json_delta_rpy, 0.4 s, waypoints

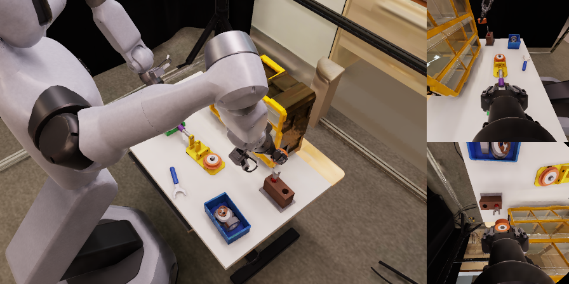R 547 -293 173, 57 1 -82, 0 100 1, 54. L 406 100 60, 6 -70 -71, -100 -9 0, 22. Camera -55 -728 1128, 38 50 -78, 79 -61 0

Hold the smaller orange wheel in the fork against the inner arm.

{"right": {"position": {"x": -68.9, "y": 93.3, "z": 35.1}, "rotation": {"roll": 24.5, "pitch": 9.3, "yaw": 3.0}, "grip": 0.15}, "left": {"rotation": {"roll": -0.1, "pitch": 0.0, "yaw": 0.0}, "grip": 0.00}}
